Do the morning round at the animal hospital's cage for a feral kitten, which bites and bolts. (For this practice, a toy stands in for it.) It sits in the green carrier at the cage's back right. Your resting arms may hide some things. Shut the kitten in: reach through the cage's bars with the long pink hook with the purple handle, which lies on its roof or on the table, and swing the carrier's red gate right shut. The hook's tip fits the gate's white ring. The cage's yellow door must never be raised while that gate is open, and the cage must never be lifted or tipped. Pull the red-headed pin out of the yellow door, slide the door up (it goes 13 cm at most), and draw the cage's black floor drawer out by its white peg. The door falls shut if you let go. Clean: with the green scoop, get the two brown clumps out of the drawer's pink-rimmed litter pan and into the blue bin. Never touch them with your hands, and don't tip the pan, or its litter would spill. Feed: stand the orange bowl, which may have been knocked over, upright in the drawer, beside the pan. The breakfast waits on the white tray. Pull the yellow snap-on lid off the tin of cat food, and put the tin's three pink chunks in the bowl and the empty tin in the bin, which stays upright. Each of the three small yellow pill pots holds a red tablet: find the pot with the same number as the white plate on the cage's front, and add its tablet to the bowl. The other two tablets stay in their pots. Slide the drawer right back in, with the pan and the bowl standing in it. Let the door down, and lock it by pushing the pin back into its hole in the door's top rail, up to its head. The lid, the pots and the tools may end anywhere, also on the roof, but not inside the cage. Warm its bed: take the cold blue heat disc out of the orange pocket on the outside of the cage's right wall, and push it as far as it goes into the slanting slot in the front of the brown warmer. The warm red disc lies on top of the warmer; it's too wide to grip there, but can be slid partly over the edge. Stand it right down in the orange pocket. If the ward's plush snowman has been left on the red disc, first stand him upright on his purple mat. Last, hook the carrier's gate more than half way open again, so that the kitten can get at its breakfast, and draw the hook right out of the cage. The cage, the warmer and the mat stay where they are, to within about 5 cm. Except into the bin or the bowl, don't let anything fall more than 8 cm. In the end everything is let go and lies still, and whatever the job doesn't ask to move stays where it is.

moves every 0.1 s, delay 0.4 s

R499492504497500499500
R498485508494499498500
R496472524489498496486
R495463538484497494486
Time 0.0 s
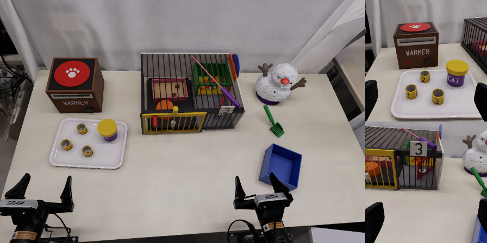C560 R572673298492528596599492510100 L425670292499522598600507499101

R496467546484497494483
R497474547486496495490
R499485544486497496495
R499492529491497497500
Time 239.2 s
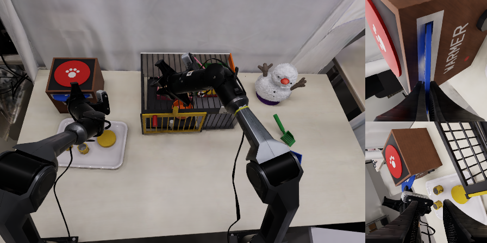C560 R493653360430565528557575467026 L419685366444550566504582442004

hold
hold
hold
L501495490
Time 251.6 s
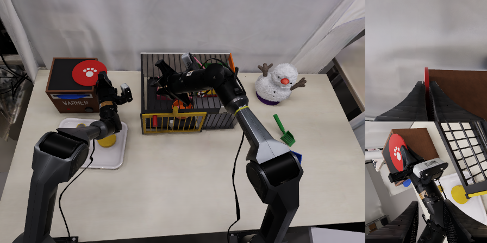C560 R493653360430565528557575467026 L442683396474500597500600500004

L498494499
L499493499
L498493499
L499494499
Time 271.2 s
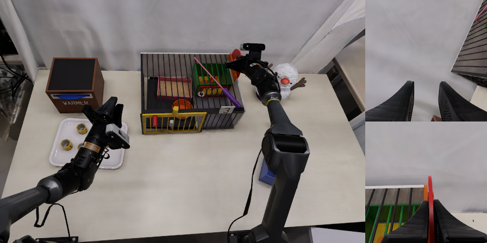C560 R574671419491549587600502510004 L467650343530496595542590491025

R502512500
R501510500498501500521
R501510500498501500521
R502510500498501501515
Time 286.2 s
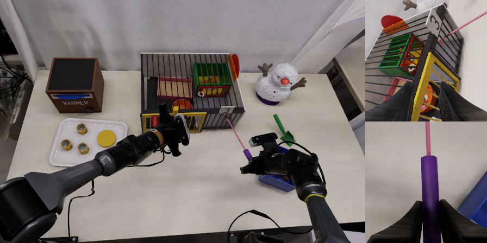C560 R579687315491595530595499530018 L519669340562545564532560427025

R499497539502487501490
R493498534501491502490
R489498528501494501490
R487498523501496501490
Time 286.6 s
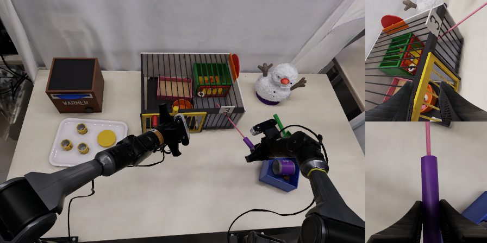C560 R582688327486594531589499545018 L519669340562545564532560427025

R490496515
R492496513
R493496512
R493496512
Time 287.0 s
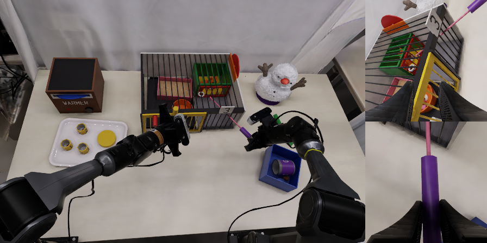C560 R581689338483594530584499554018 L519669340562545564532560427025

R494496512
R495495511
R496495511
R496495511
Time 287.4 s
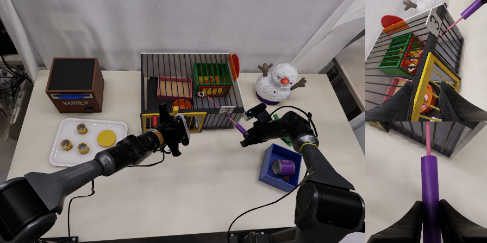C560 R578690341481594529584499555018 L519669340562545564532560427025

R497495509
R498495507
R499494505
R500494504
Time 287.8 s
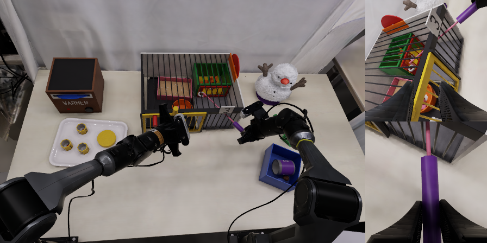C560 R576690344481594529584500555018 L519669340562545564532560427025

R500494504
R500494504
R500495503
R500497501
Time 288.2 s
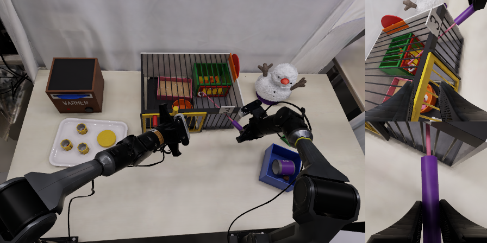C560 R575690345481594529584500555018 L519669340562545564532560427025

hold
hold
hold
R497497502501500501490
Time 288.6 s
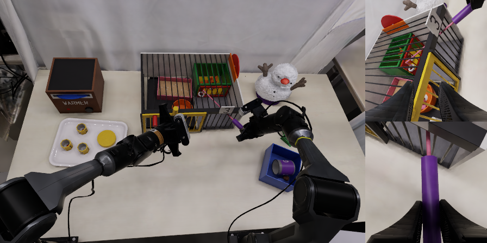C560 R576689346482593530584499555018 L519669340562545564532560427025

R495496504
R495496504
R496497502
R498504500
R498510499497500500490
R499514499497500500490
R499517499496501499490
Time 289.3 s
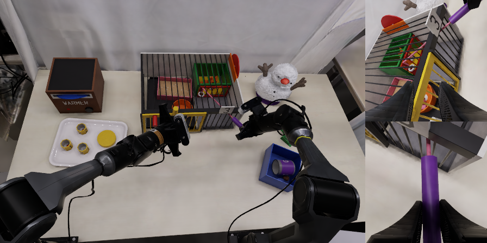C560 R575688347481593532584498555018 L519669340562545564532560427025

R500512500
R500508500
R509505492500498500490
R518504484500496500490
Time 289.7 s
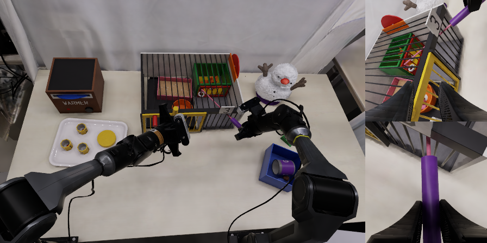C560 R574690347481594530584499555018 L519669340562545564532560427025

R523505476500495500490
R525503473500495500490
R522503470499497500490
R521502468
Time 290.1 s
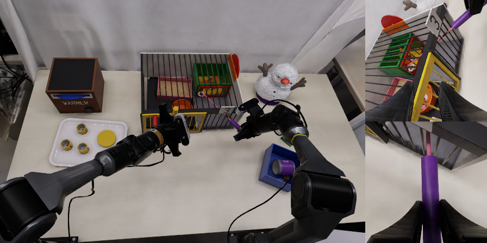C560 R575692346482594528583499556018 L519669340562545564532560427025

R515502466499504501490
R511503464499507501490
R501503464499512501490
R494503466499515501490
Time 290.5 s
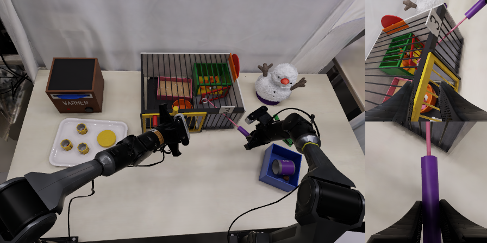C560 R583692340481594528580498560018 L519669340562545564532560427025

R486503469499518502490
R483503472500519501490
R478503476500520500490
R476503479500521500490
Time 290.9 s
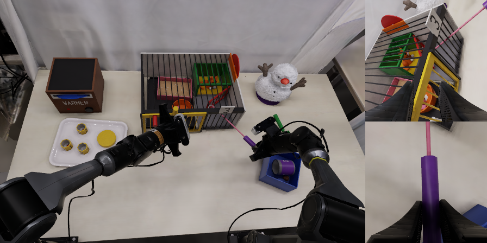C560 R585692329483594529584498554018 L519669340562545564532560427025

R475503483500521501490
R476503486500519501490
R484504490500514500490
R493504493499508500490
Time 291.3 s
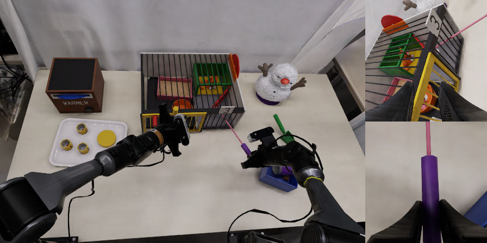C560 R579692320488594532593499536018 L519669340562545564532560427025

R499503496499503500490
R504499497499500500490
R507494499
R509490500499497500490
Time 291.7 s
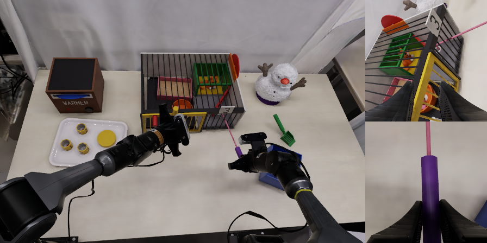C560 R572692317494594533598500518018 L519669340562545564532560427025

R509487501500497500490
R509486502500496500490
R508486502500496500490
R506491501
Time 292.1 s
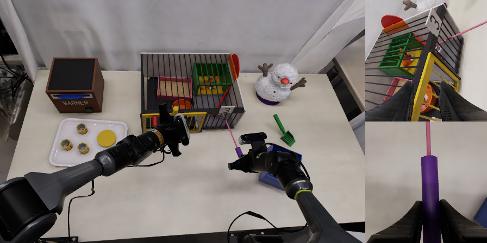C560 R572691316494594533598499519018 L519669340562545564532560427025

R503495500
R501499499
hold
hold
